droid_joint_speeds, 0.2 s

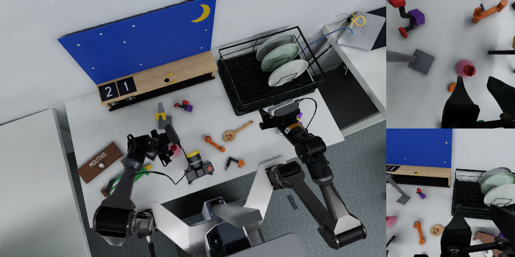R joints 1 36 -38 4 37 -7, 236 -279 274, 84 6 -54, 9 -99 4, 51. L joints -25 89 -53 -23 48 69, 249 108 101, 6 -34 -94, -99 -16 -1, 49. Camera 23 72 1080, 26 -8 -96, -32 -95 0

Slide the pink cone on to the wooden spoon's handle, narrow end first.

[-0.11, -0.19, 0.17, 0.03, -0.06, 0.01, 0.50, -0.02, 0.00, 0.00, 0.01, -0.02, -0.02, 0.51]
